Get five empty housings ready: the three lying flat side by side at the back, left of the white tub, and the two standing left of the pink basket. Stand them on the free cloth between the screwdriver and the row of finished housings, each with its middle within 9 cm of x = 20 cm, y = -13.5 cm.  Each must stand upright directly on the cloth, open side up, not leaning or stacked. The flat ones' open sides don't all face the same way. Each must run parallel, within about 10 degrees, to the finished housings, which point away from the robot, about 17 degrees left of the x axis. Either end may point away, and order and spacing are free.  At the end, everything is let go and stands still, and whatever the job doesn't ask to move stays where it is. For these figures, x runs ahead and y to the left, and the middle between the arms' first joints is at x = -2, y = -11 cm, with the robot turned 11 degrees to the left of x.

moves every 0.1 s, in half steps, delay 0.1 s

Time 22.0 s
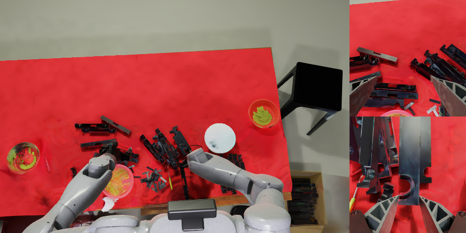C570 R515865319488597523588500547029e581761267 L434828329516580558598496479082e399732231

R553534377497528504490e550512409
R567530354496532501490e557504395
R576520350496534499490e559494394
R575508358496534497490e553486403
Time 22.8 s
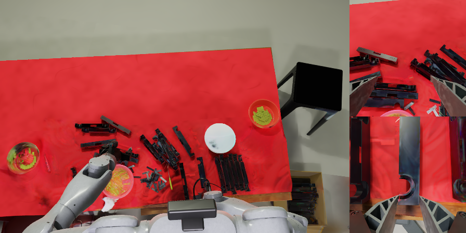C570 R536869278497597524599500514029e596759240 L434828329516580558598496479082e399732231

hold
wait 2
R500508502
R500514502
R496512501
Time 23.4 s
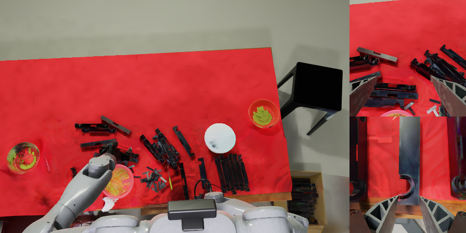C570 R537871278497597524599499513029e596759240 L434828329516580558598496479082e399732231

R494510501
R494512499
R494512499
R494510501
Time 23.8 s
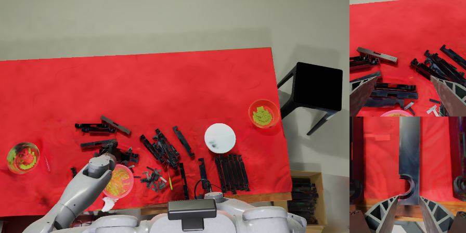C570 R537873278497597524599499513029e595760240 L434828329516580558598496479082e399732231

R494510501
R494510501
R494508501
R494508501
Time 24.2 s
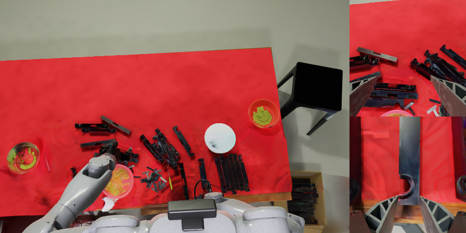C570 R537875278497597524599499513029e594761240 L434828329516580558598496479082e399732231

R494504501
R494506501
R494508501
R494508501
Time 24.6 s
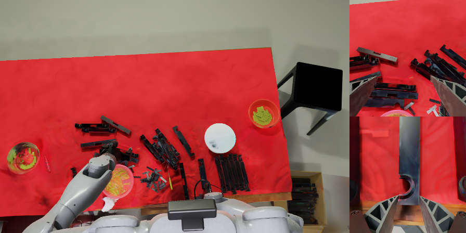C570 R537876278497597524599499513029e593761241 L434828329516580558598496479082e399732231

R494508501
R494506501
R496504501
R494504501
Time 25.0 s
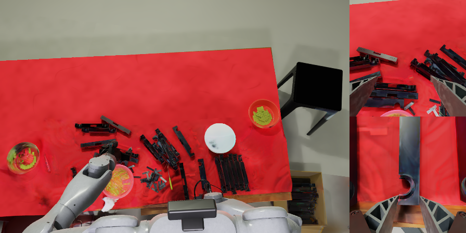C570 R537878278497597524599499513029e592762241 L434828329516580558598496479082e399732231

R494504501500500500519
R494502499500500500519
R494500501500500502516
R496500501
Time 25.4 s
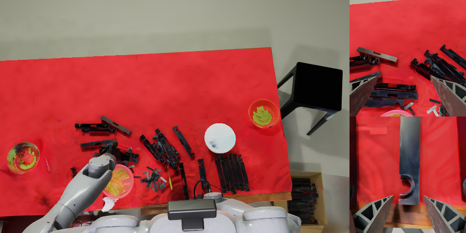C570 R536878278497597524599500513046e592762241 L434828329516580558598496479082e399732231

hold
hold
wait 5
R500496510499500492505
R503492521500500486505
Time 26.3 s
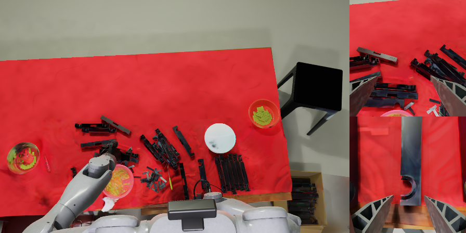C570 R537878279500597523599497513048e591762241 L434828329516580558598496479082e399732231

R495488532500500486500
R495490530500500486500
R493488533500500486500
R489488531498502484500
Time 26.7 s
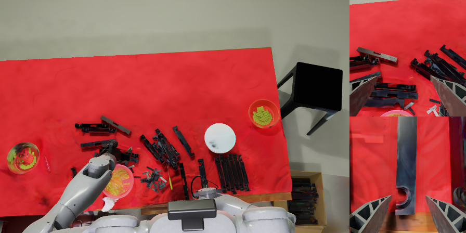C570 R537876284510597523598486514050e586764244 L434828329516580558598496479082e399732231

R489488535500502484500
R486490528500502488500
R490492527500502486500
R489494531499502482500
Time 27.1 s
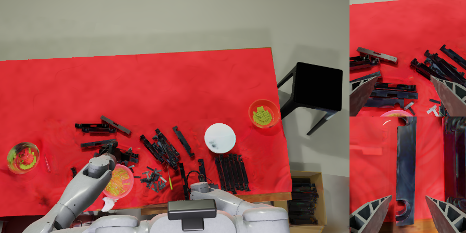C570 R537875289522595522596475513050e579767247 L434828329516580558598496479082e399732231

R487494532499502482500
R486496524500502490500
R489496521500502488500
R494496525499502480500
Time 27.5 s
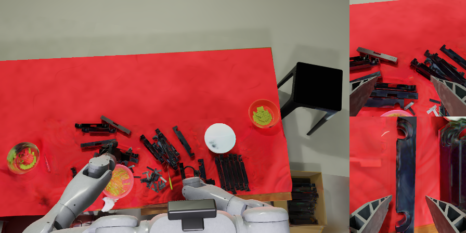C570 R536874293533592521592464513050e570768251 L434828329516580558598496479082e399732231

R486496528499502482500
R482494528499502480500
R486494524498502471500
R486498522500502484500
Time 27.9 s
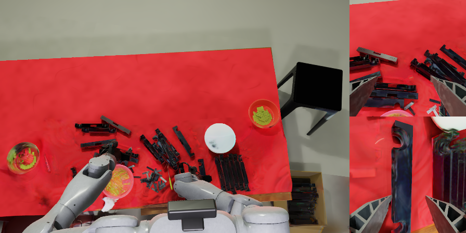C570 R536874298549585519585448512050e560768255 L434828329516580558598496479082e399732231

R489504521
R508510511
R513512506
R514508504
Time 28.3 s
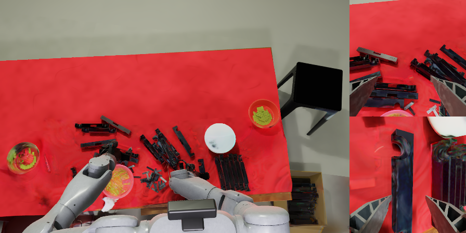C570 R535875300550584519584447511050e554768258 L434828329516580558598496479082e399732231

R514500504
R517492505
R520486503
R522486499
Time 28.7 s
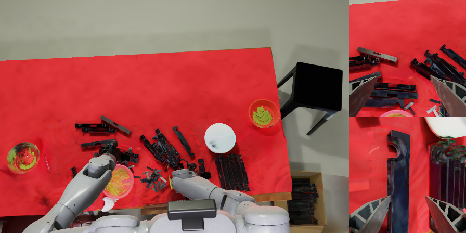C570 R538874302550584520584447511050e557768258 L434828329516580558598496479082e399732231

R524486500
R528490500
R528492500e521502485
R528494500e519502485
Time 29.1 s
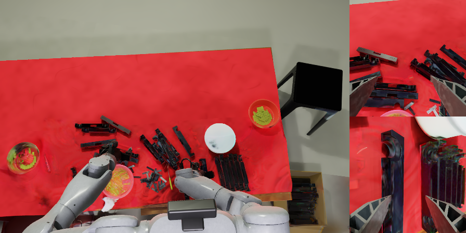C570 R542872302550584520584447512050e562768256 L434828329516580558598496479082e399732231

R527496498
R524494500
R520492501
R512486498
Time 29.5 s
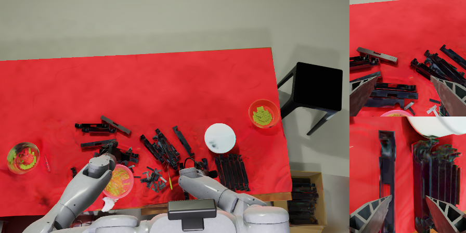C570 R545870302550584520584447511050e566768254 L434828329516580558598496479082e399732231

R508480499
R504476499501500508500
R502474498501498518500
R507472497503498523500e562492463
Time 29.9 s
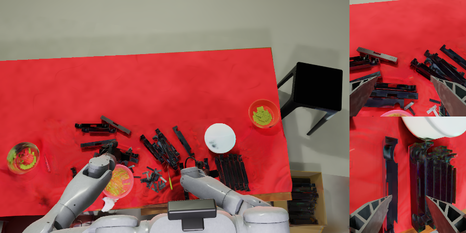C570 R544866302544587520587453512050e572768252 L434828329516580558598496479082e399732231

R507472497503498521500e554492464
R501474494501498518500
R497472495501498518500
R500478498502500514500
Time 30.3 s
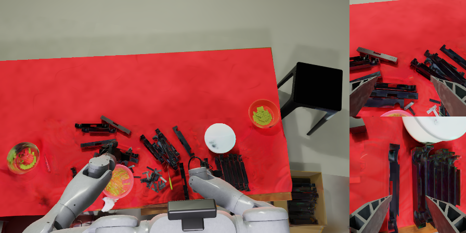C570 R543860302530593522593467513050e581766247 L434828329516580558598496479082e399732231

R506490499501500506500
R506498499
hold
hold
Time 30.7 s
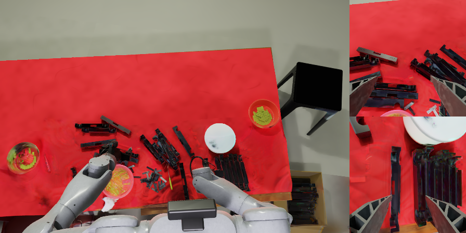C570 R544859302528593523594469513050e584765246 L434828329516580558598496479082e399732231

hold
R497502504502498502500e502500502
R486506514503494507500e502498512
R471512530504488511500e502498525
R458516546508484515500e500496538
R453518556509480520500e503492547
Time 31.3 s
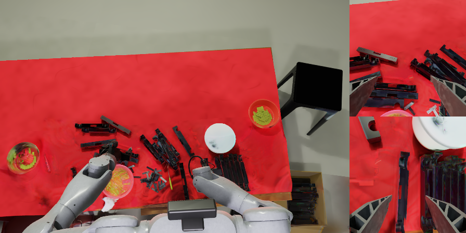C570 R537862306517595527596477519050e585764250 L434828329516580558598496479082e399732231

R452516561509474520500e506488554
R458514564509472520500e505486557
R460510561507472519500e505482557
R471506556505472517500e506482554
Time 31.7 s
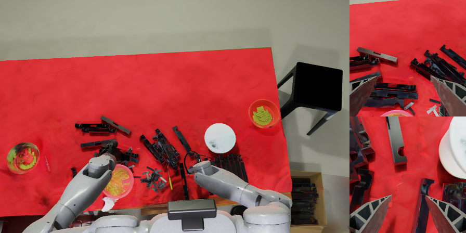C570 R526865317495595532593492536050e586762260 L434828329516580558598496479082e399732231

R480502552506472513500e505480547
R489502543505478509500e504482541
R495500530503482507500e503486533
R499498520501488504500e503490521
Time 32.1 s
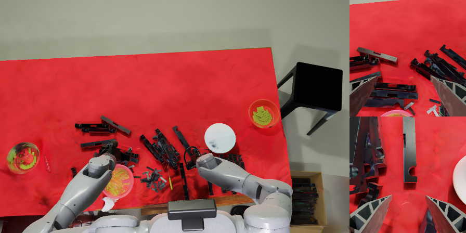C570 R522865324481593532586500551050e587759267 L434828329516580558598496479082e399732231

R504500511e501496508
R503500507
hold
hold
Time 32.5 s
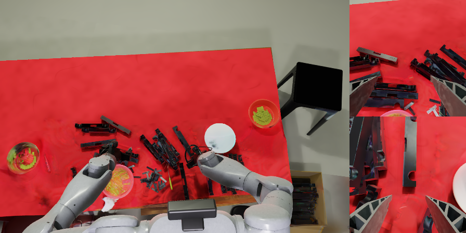C570 R522865325480593532585500553050e586758269 L434828329516580558598496479082e399732231

hold
R497504508498500498477
R492508513497502495477
R481510517494502497486
R477512521492500497500
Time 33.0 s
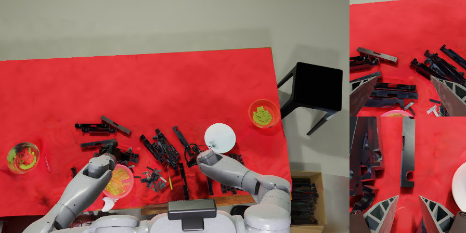C570 R522867327483594529585499552028e583759271 L434828329516580558598496479082e399732231

R476512523491500495500
R477508519492502497500
R475510516494500497500
R481516517494500497500
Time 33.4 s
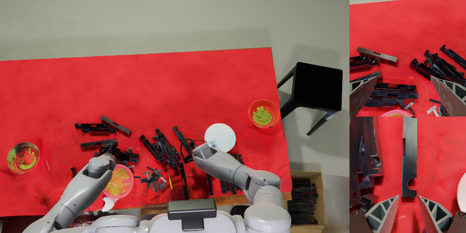C570 R519870330486596524586500551028e575759275 L434828329516580558598496479082e399732231

R479518519493500495500
R482512513495500495500
R482514509
R489524504498500500500
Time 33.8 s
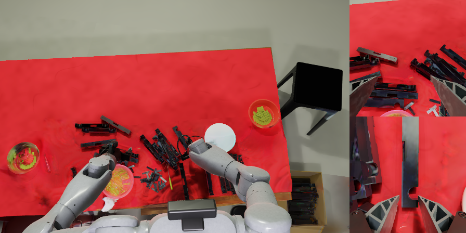C570 R516873333488597520586500551028e566759278 L434828329516580558598496479082e399732231

R493520503
R491516503
R494518501
R496516499
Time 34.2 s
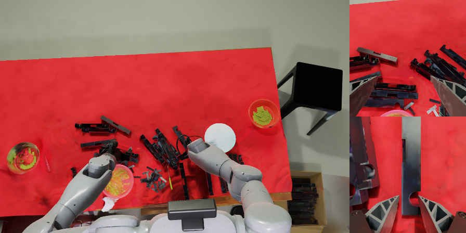C570 R516878333489597520586500550028e561759279 L434828329516580558598496479082e399732231

R494510499
R494504501500498500473
R496500499500498500473
R496498501500498500486
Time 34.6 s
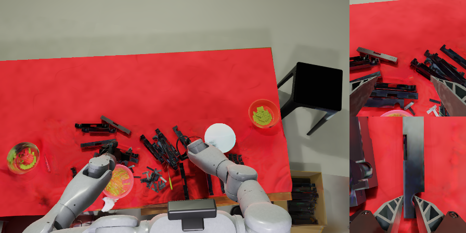C570 R516879333489597519586500551012e558759279 L434828329516580558598496479082e399732231

R498500500500500500490
R500500500500500498490
R498500500500500500490
R496488497
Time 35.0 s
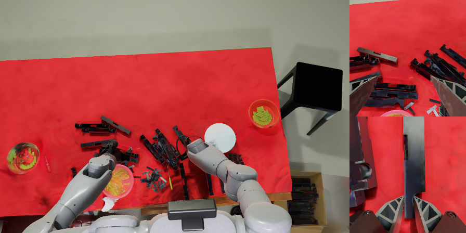C570 R516879333489598519586500551012e559759279 L434828329516580558598496479082e399732231

R501476496
R507476495
R513478496
R511476494
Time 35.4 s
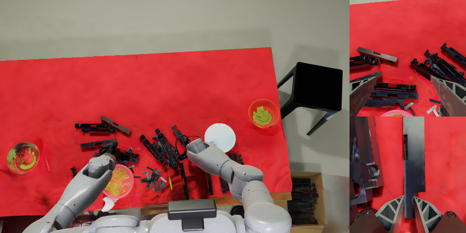C570 R515874333489597519586500551012e564759279 L434828329516580558598496479082e399732231

R509472495
R509472493
R509476495
R511476496500504500490
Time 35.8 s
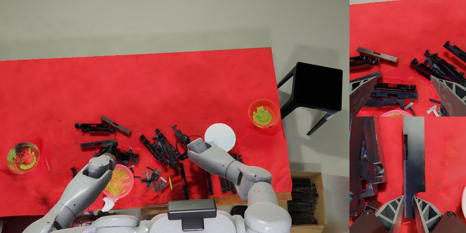C570 R515868332488597519586500551012e571759278 L434828329516580558598496479082e399732231

R509474495
R507478495
R507488497
R506498499
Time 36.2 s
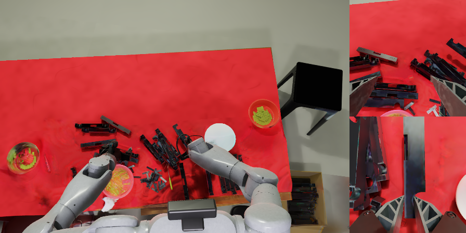C570 R516864331489597520586500550012e575759276 L434828329516580558598496479082e399732231

R506502499
R506502499
R506502499
R504500501
R502500500
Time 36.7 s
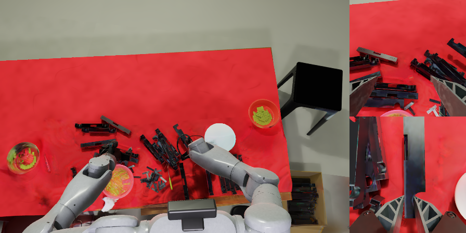C570 R517864331489597520587500550012e576759276 L434828329516580558598496479082e399732231

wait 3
R500504488500502502490e505504491
R499516451501508506490e519512469
R501530403500516510490e536520437
R508536356496524514490e550522409
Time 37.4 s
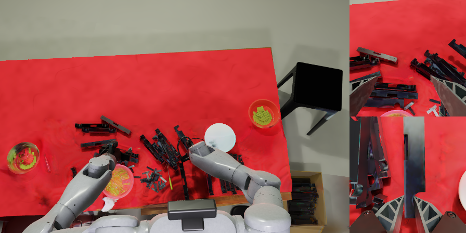C570 R516866323486596522590503544012e579760269 L434828329516580558598496479082e399732231

R516530328494532515490e559516394
R528516320492536511490e561506390
R532504331489536506490e556496399
R529496361489530504490e545490418
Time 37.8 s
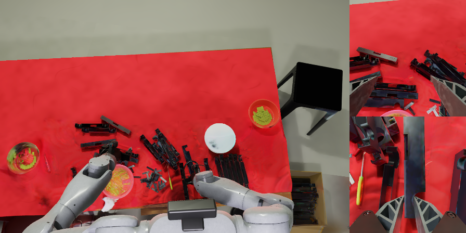C570 R520869292484596523597512520012e589762252 L434828329516580558598496479082e399732231

R522494410491518503490e528490448
R510496459496508501490e514494478
R503498492
hold
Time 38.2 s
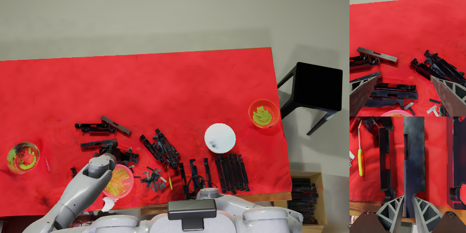C570 R523869281484597521598513511012e593761244 L434828329516580558598496479082e399732231

hold
hold
R498506500
R498514500
R498514500
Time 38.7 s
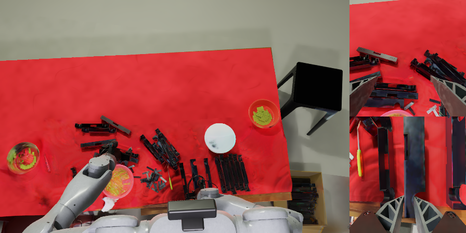C570 R524870280485597521598513511012e593761244 L434828329516580558598496479082e399732231

R494512501
R494510501
R494510501
R494510501
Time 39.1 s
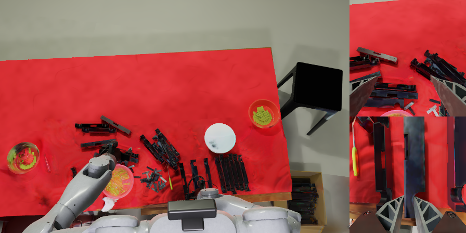C570 R524872280485597521598513511012e592762244 L434828329516580558598496479082e399732231

R494510501
R494508501
R496508501
R496508501
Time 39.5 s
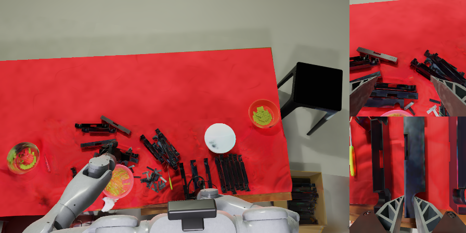C570 R524874280485597521598513511012e591762244 L434828329516580558598496479082e399732231

R494508501
R493508503
R493508503
R496508501
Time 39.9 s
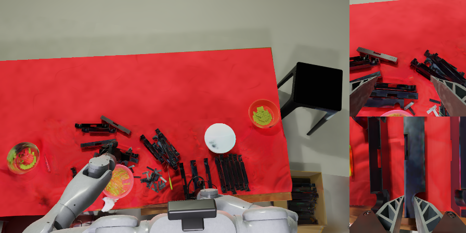C570 R524876280485597521598513511012e590763244 L434828329516580558598496479082e399732231

R494506501
R494506501
R494506501
R494504501500498500540
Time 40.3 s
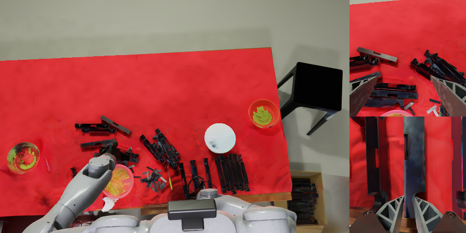C570 R524877280485597521598513511012e589763245 L434828329516580558598496479082e399732231

R494500501500498500540
R494498501500498502531
R496500499500500502511
hold
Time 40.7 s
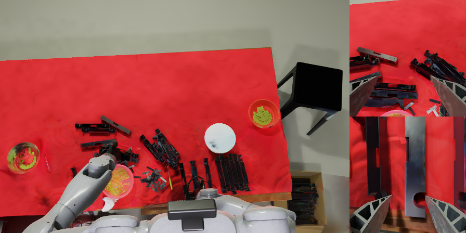C570 R523877280484597520598514512050e589763245 L434828329516580558598496479082e399732231

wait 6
R506498499500498498500
R514496498502496498500
R515492508499496508500
R511488518495498519500
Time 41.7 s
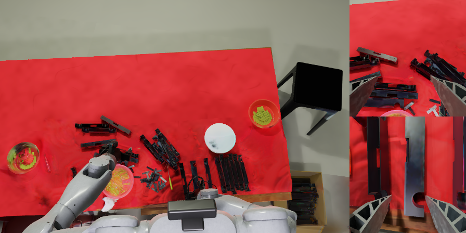C570 R523877280481596519598517514050e590762245 L434828329516580558598496479082e399732231

R512488526498500516500
R514490530498500514500
R504490529497500518500
R511492534498502516500
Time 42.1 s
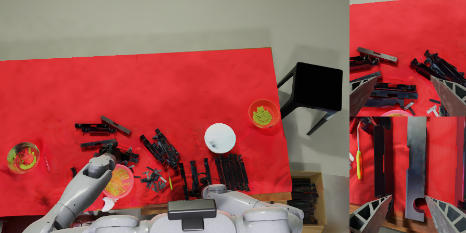C570 R523874285467593517594531513050e594760247 L434828329516580558598496479082e399732231

R511496532498500514500
R509498534498500516500
R509500536498500516500
R512500526499500508500
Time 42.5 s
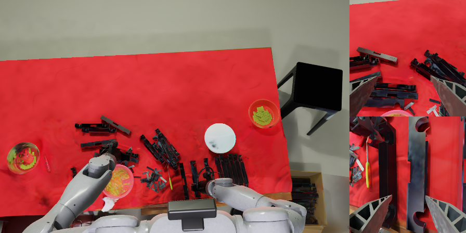C570 R523873290456588514590543512050e596759250 L434828329516580558598496479082e399732231

R508500526499500508500
R504498529496500514500
R504500537496500516500
R501498533498500512500
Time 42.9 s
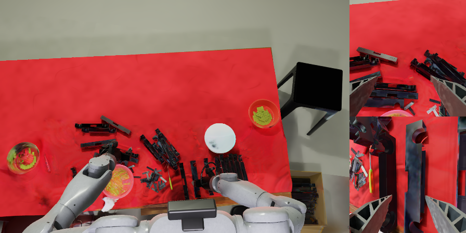C570 R524873295448584512585551512050e595759253 L434828329516580558598496479082e399732231

R497504522
R492508515
R485512508
R484514502
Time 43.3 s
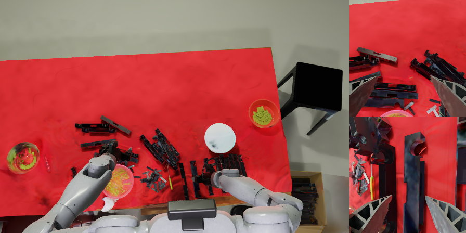C570 R523875298446583512584553511050e593760255 L434828329516580558598496479082e399732231

R480508497
R478500497
R480492499
R480486497
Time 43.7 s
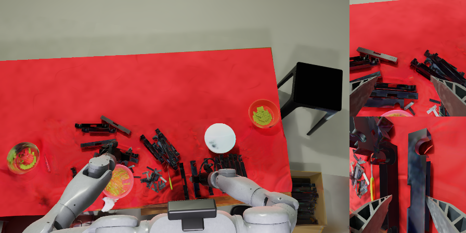C570 R520875298446584512584552511050e590761256 L434828329516580558598496479082e399732231

R479484495
R483486495
R482488497
R482490497
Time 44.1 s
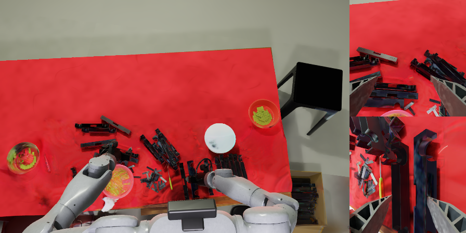C570 R515872297446583512584553512050e590761255 L434828329516580558598496479082e399732231

R481492495
R475494494
R478492497
R484490498
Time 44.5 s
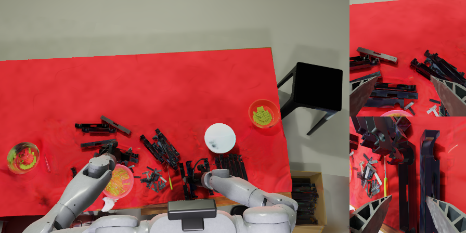C570 R511871297446584512584553512050e590761255 L434828329516580558598496479082e399732231

R492484499
R496480497
R504476501503502490500
R508474499507504481500
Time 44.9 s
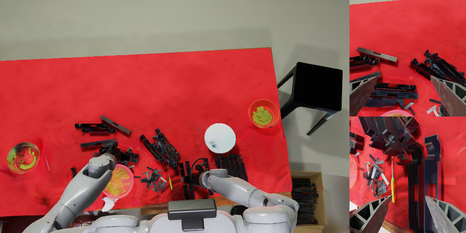C570 R510868297449585513586550512050e591761254 L434828329516580558598496479082e399732231

R502468498509502481500
R505468497509502483500
R510470502509502481500
R512472500507502481500
